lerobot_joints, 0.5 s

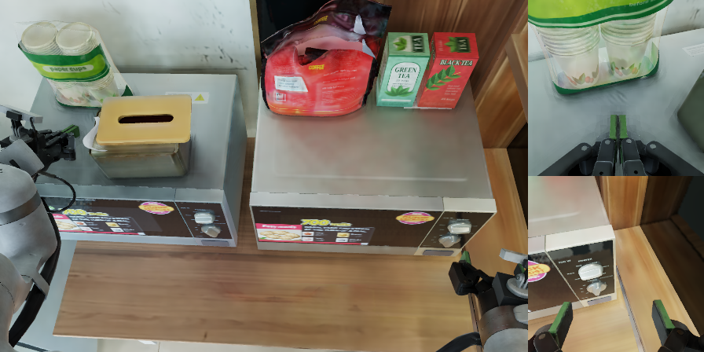R joints 19 12 -2 -135 -2 202 3, 662 -7 284, 79 26 -56, 31 -95 0, 85. L joints 86 23 -27 -101 -71 145 106, 443 858 320, 85 21 -49, 24 -97 0, 0. Camera 236 157 1122, 37 31 -88, 55 -83 -6
{"right_j1.pos": 19.1, "right_j2.pos": 11.7, "right_j3.pos": -1.6, "right_j4.pos": -134.7, "right_j5.pos": -1.9, "right_j6.pos": 202.2, "right_j7.pos": 3.5, "right_grip.pos": 100, "left_j1.pos": 86.1, "left_j2.pos": 23.3, "left_j3.pos": -27.0, "left_j4.pos": -100.9, "left_j5.pos": -70.6, "left_j6.pos": 144.9, "left_j7.pos": 106.1, "left_grip.pos": 0}

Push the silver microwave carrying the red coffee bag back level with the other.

{"right_j1.pos": 19.1, "right_j2.pos": 11.7, "right_j3.pos": -1.6, "right_j4.pos": -134.7, "right_j5.pos": -1.9, "right_j6.pos": 202.2, "right_j7.pos": 3.5, "right_grip.pos": 100, "left_j1.pos": 85.0, "left_j2.pos": 29.3, "left_j3.pos": -28.5, "left_j4.pos": -94.4, "left_j5.pos": -66.2, "left_j6.pos": 146.9, "left_j7.pos": 102.8, "left_grip.pos": 0}
